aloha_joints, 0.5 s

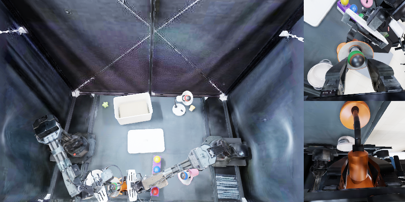R joints 24 36 -27 -17 43 -154, -228 152 145, -7 64 -76, -99 -12 -1, 35. L joints -56 -10 20 33 67 -108, -237 181 221, 7 -55 -83, -75 -58 32, 39. Camera -219 6 1230, 44 -1 -90, 2 -100 3
[-0.974, -0.170, 0.355, 0.568, 1.163, -1.891, 0.63, 0.415, 0.627, -0.479, -0.305, 0.748, -2.686, 0.56]

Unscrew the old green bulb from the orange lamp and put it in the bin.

[-0.984, -0.189, 0.384, 0.579, 1.152, -3.058, 0.00, 0.414, 0.627, -0.479, -0.302, 0.748, -2.683, 0.00]
